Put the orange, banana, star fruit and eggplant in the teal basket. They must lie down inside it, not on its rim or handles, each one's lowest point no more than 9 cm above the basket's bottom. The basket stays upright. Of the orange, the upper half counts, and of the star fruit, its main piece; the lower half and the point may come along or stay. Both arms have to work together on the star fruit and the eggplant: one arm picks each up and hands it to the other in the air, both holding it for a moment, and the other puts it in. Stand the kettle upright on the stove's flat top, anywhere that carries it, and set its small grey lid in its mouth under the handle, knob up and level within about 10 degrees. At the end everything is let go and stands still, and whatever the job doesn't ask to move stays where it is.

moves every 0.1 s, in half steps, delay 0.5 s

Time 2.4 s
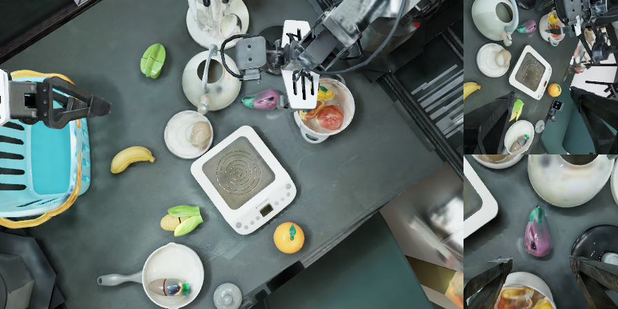C582 R519658303477597498503499400062 L455605277572567519569431478062

R497498498
R497498498
hold
hold
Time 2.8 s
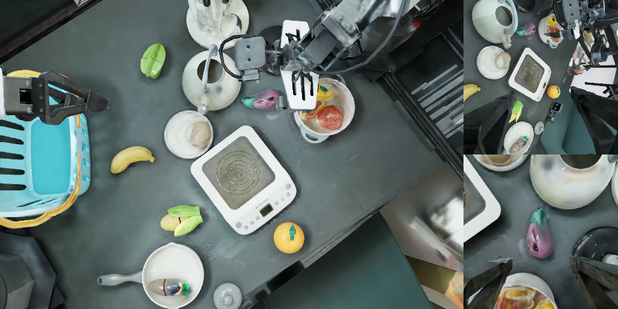C582 R518657302476597497504498400062 L455603278573566520569431478062

hold
R498516503
R495534504
R494550508
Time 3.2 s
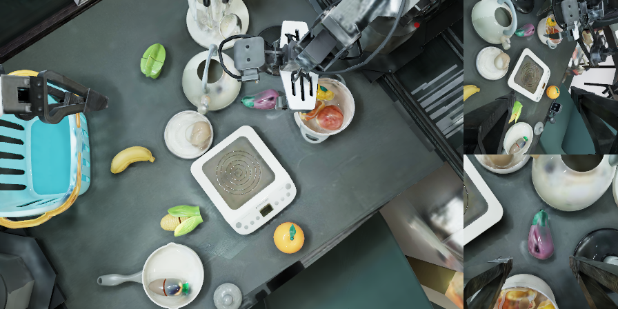C582 R518657301476597496504497400062 L455603278573566520569431478062

R497558510
R503546510
R506540509
R506538509
R504534508
R506528509
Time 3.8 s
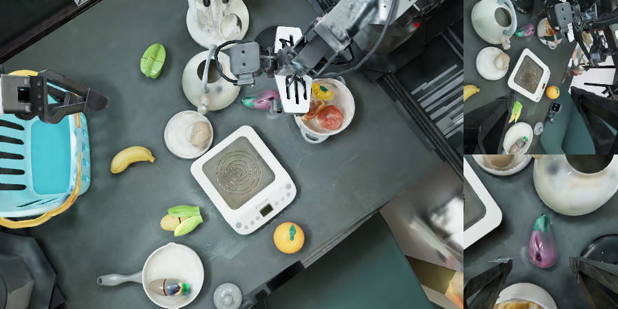C582 R515663301475597495505496400062 L455603278573566520569431478062

R509526509
R509526511
R510526510
R507524510
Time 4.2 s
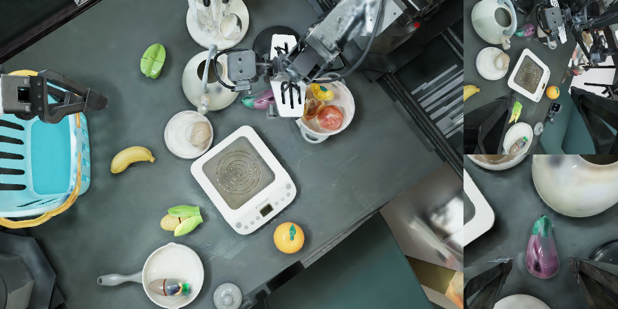C582 R515668301475597495505496400062 L455603278573566520569431478062

R507522510
R509514509
R512512511
R512508511500502497460
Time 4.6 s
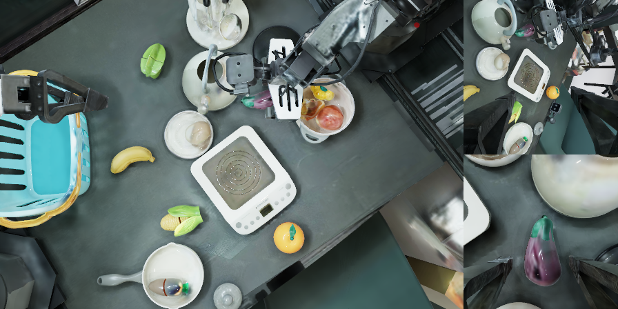C582 R514671301475597495505496400062 L455603278573566520569431478062

R512508511500502497460
R510508510501502498460
R510506510502500497463
R510506510502500497463
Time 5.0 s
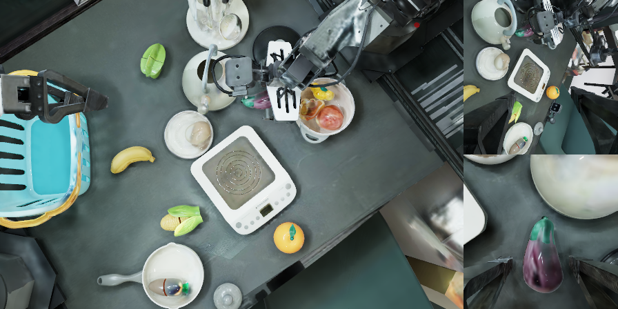C582 R514673301475597495505496400062 L455603278573566520569431478062

R510506507502500497464
R507504505
R505504503
R507504505
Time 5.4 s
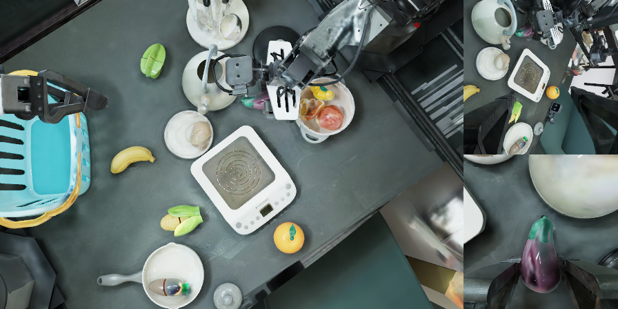C582 R514673301475597494504495400037 L455603278573566520569431478062

R505504503
R505504503
R503504502
R503502502
R503504502
R503504502
R503504502
R503504502
R503504502
R503504502
R503504502
R503504502
R502504504
R506480502
R509456504
R504430498500500503490
R493412490497500508490
R486402482495498511490
R464406472498496520490
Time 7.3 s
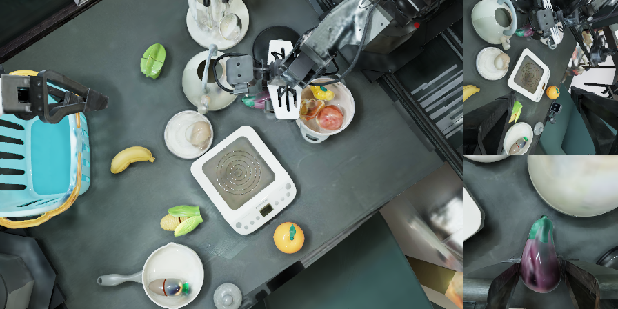C582 R515673302476597496504497400037 L455603278573566520569431478062

R442412464502494528490
R435422464504492532490
R427426461504492535490
R420428458505492538490
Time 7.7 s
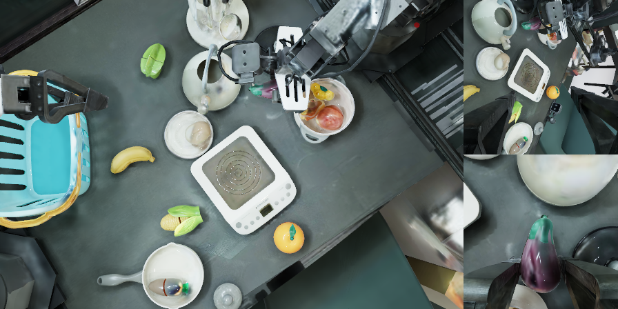C582 R518663305478597499503500400037 L455603278573566520569431478062

R426438459503492534490
R426438462506494533490
R421436459506494536490
R429438459506492533490
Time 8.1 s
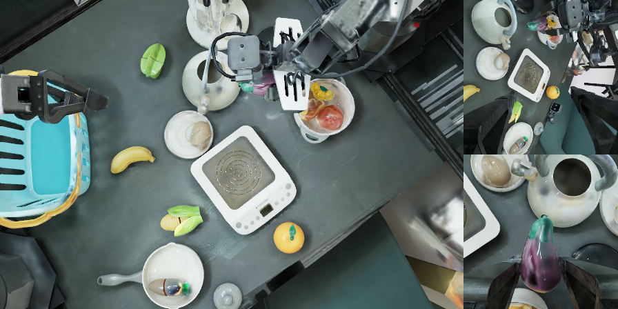C582 R510652302464593503505505400037 L455603278573566520569431478062

R429436459504492535490
R423434460504492535490
R429436459503492534490
R429434459504492535490
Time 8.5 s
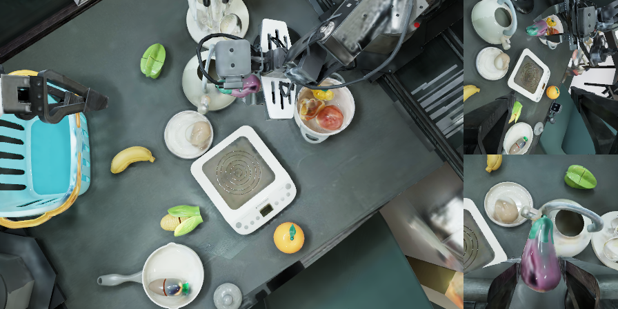C582 R499644298448585508506512401037 L455603278573566520569431478062

R426430455506492536490
R433432457504492535490
R437434460502492531490
R442438464502494528490
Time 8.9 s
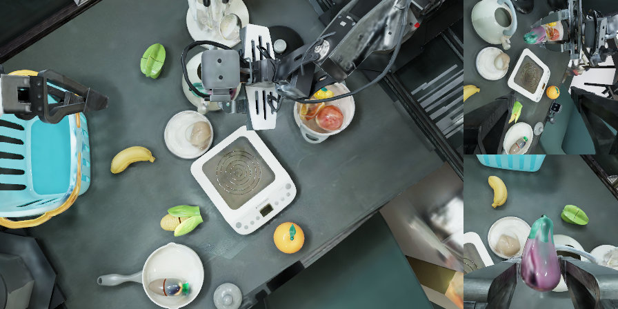C582 R488638294434575511507520402037 L455603278573566520569431478062

R450444467501494526490
R456448471501496523490
R464452474498496520490
R470454476497496518490
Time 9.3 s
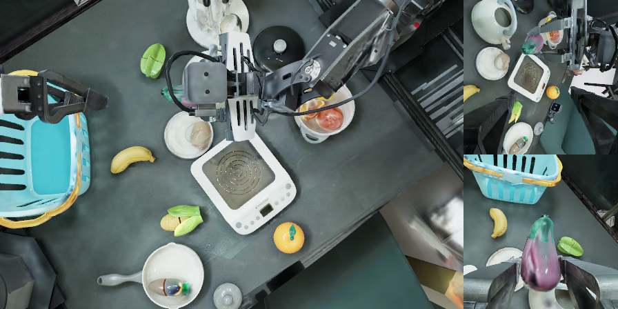C582 R478631290423562513506527404037 L455603278573566520569431478062

R473458479496496517490
R475458480495498514490
R476458483495498514490
R476458483495498514490
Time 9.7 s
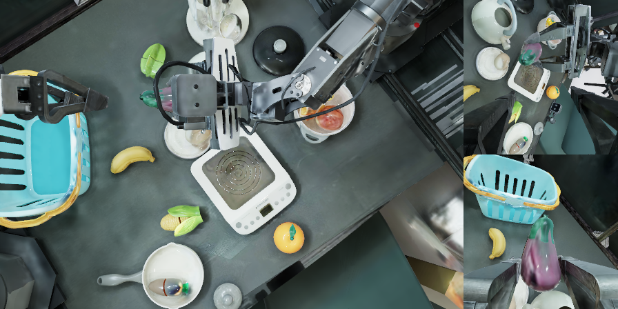C582 R471627288417554513505532405037 L455603278573566520569431478062

R477460481495498514490
R482462484495498511490
R486466488493498510490
R488468489493500507490
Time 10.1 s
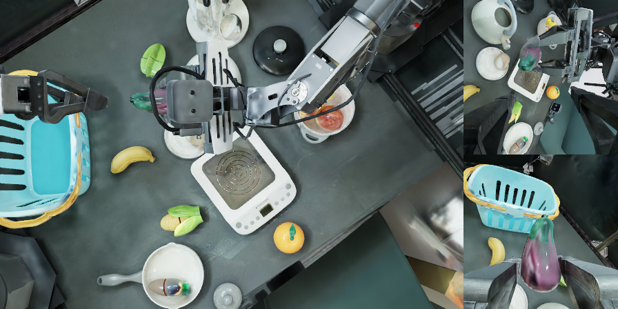C582 R469625286414550513505533406037 L455603278573566520569431478062

R490468490493500507490
R490470490493500507490
R491468489494500508490
R493476493495500507490
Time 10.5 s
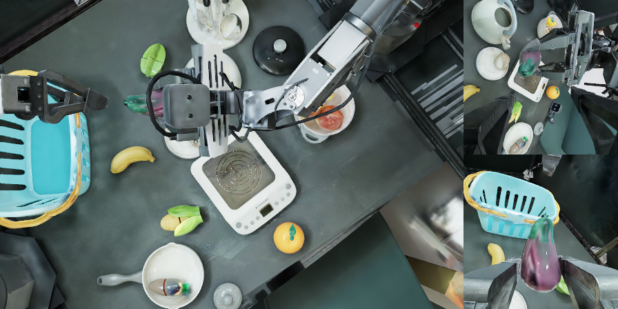C582 R467624285413547513505534406037 L455603278573566520569431478062

R495484497
R500490497
R500492500
R500494500
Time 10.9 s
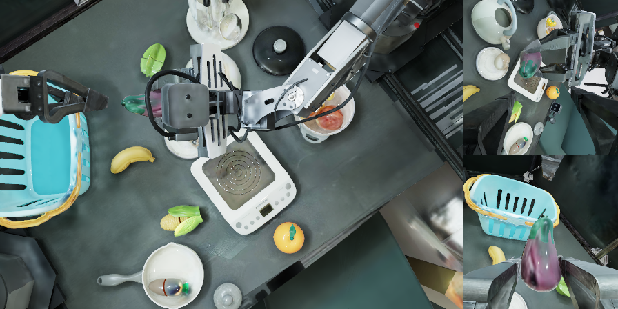C582 R466622284412546512504533406037 L455603278573566520569431478062

R500494500
R501494498
hold
hold
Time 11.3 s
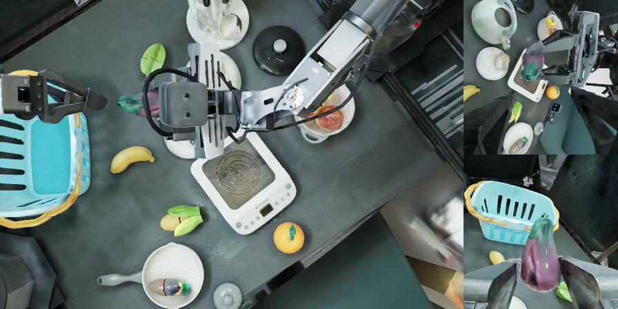C582 R466620284411544512504532405037 L455603278573566520569431478062

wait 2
L511516505506498499500
L521534508511496495500
L539554511509496494500
L545560512509496494500
L542556510506496495500
L535550510
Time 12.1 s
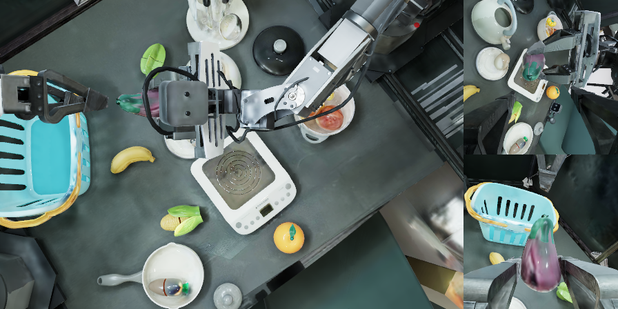C582 R466620284411544512504532405037 L455603279573565522569431477062

L531542508
L527536507
L522530503
L513522502
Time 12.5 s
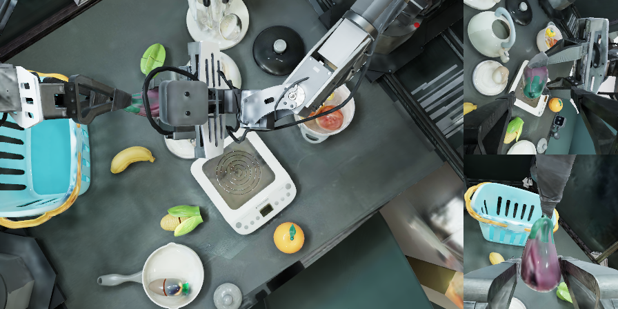C582 R466620284411544512504532405037 L462611282575560528566430473062

L512518501
L510516503
L513516502
L513514502
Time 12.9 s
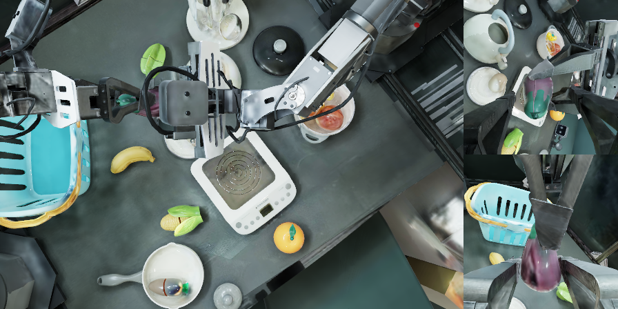C582 R466620284411544512504532405037 L467616283575560529566430474062

L513514502
L512510501
L507504500
hold
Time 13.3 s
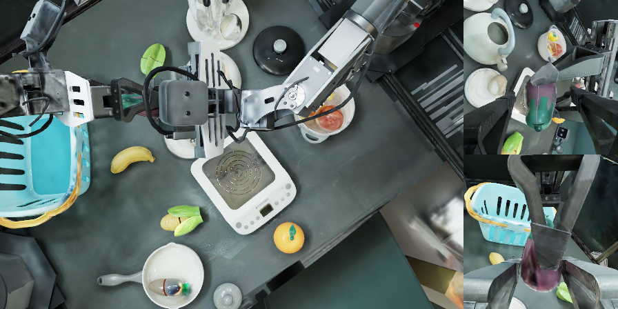C582 R466620284411544512503532405037 L469619284575560529566430475062

L503498500500502500460
L502498501500500500460
L502498501500500500460
L503496500500500500463
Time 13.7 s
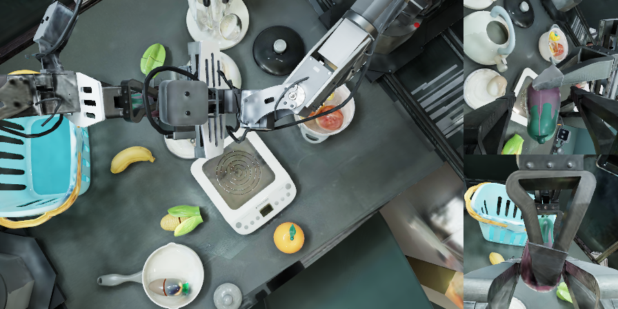C582 R466620284411544512503532405037 L471621285574561528567430475062

L503496500500500500463
L503496500500500500464
hold
hold
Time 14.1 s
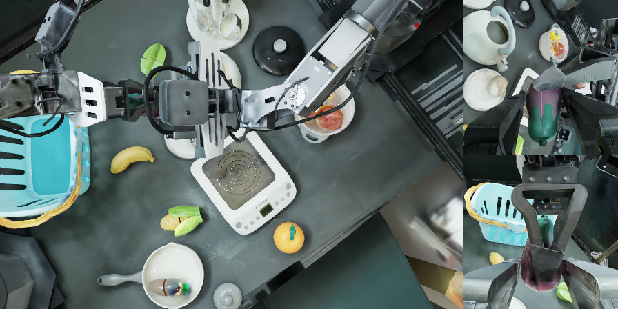C582 R466620284411544512503532405037 L471621285574561528567430475038

hold
hold
hold
hold
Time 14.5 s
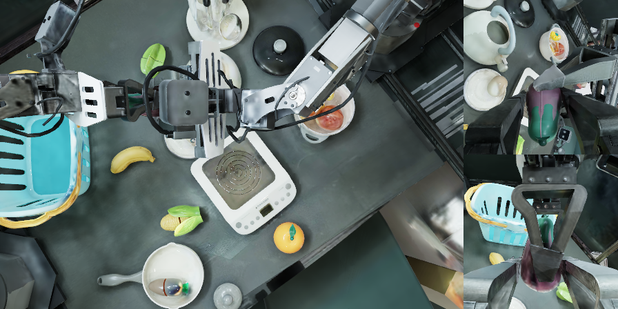C582 R466620284411544512503532405037 L471621285574561528567430475037

hold
R498500499500500500516
R499500502500500500516
R500502500500500500514
L494506501
L492508504
L492506504
L492506504
R520492500 L476492495
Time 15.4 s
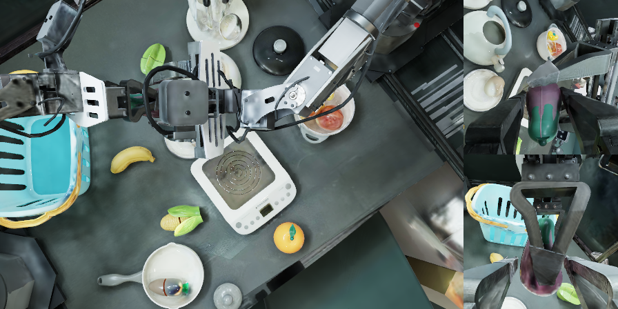C582 R466619284411544511504531405052 L473620284575560527566430474037

R540484496 L460476487
R557482496502494494500 L440464481502502501490
R563484501501490491500 L429460479503502502490
R560488506503488490500 L427462478504504505490
R530508519504484483506 L429496489511512513490
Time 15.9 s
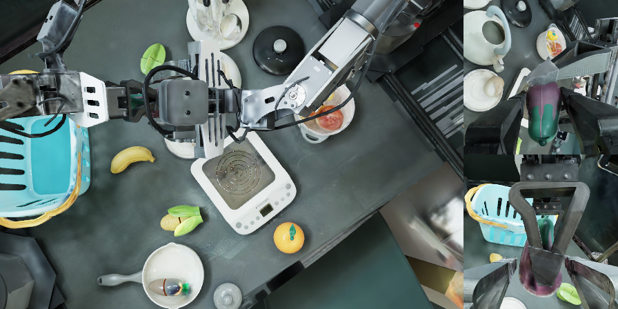C582 R466619284411544512503532405052 L472620284575561528566430474037

R505532531506478477507 L431528500516520519490
R492534531502482480500 L447536506513516516490
R484538540502482477500 L447542506512516518490
R483542537503476475500 L442548505515518520490
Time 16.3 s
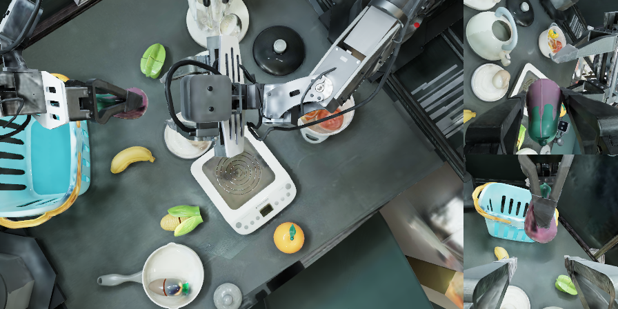C582 R474616284412546509506531405052 L462614282574561528567431473037

R487534528501482481500 L453542504510514517490
R487536532500484480500 L448540500510516517490
R487542532503478475500 L438544498514520522490
R487534528500484480500 L446538496510516517490
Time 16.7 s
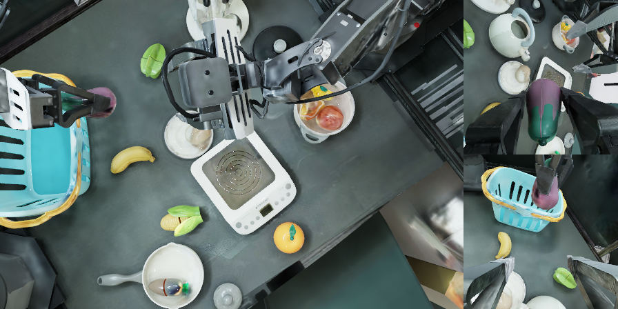C582 R474620288418557500523533409058 L450617283571565527570442458037

R481536530498486479500 L443534494510514517490
R478538524499478477500 L437536489513518519490
R482528519497484480500 L447528489512514518490
R477530525495486479500 L442528488512516518490
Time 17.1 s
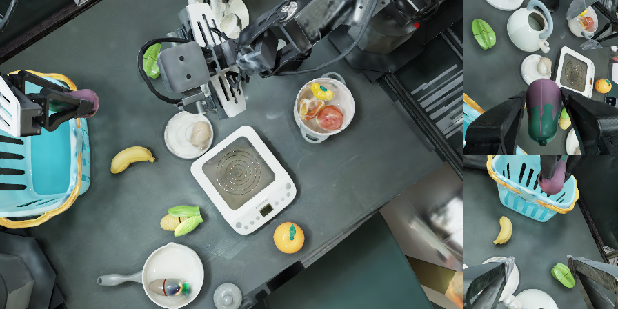C582 R471626294427568492541533415058 L441624285565571526570455445037

R477534525497480476500 L436534486515520520490
R481528520497486480500 L444530489511514515490
R477532528498486479500 L449540488513514516490
R476538530500478476500 L451552482515522520490
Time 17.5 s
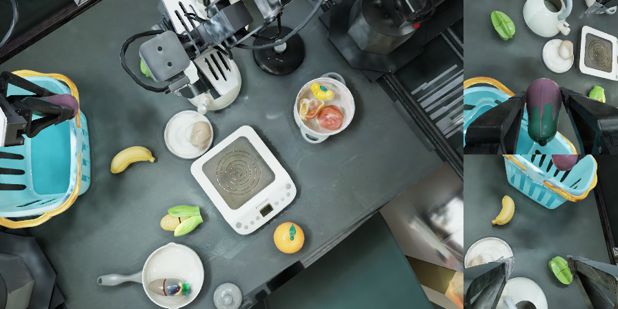C582 R468633301438577486554530421058 L430629285560576527569469435037

R482526522498484482500 L465540487511514515490
R479526527498486482500 L472550485511512515490
R476532527501480478500 L477566481513518519490
R482526522500484483500 L483556483510514517490
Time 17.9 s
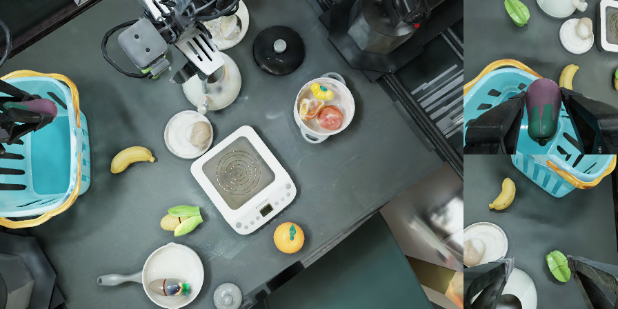C582 R464639305450585481566523429058 L421634284554579528564483425037

R481524526498486482500 L489560485508512513490
R478526524498482482500 L492572484508512513490
R481528523500482483500 L496576482506512512490
R481524526500484483500 L498572482503508507490
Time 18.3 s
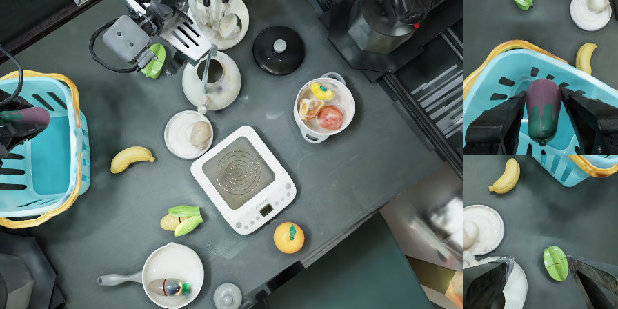C582 R461644310462590478576517437058 L415641283549582530557496418037

R482520522499486484500 L502566484499504504490
R484518518500486486500 L502558487
R485514514500488490500 L502550487496502502490
R490506507499492494500 L504536488
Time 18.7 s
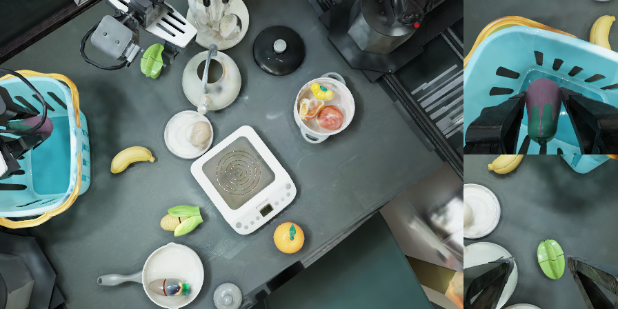C582 R458651316478595477585507448058 L411653281543584534549510413037

R492504504498494496500 L505530486
R493502503498494496500 L505530486
R492500504 L505530486
R494500505497496498500 L505530486
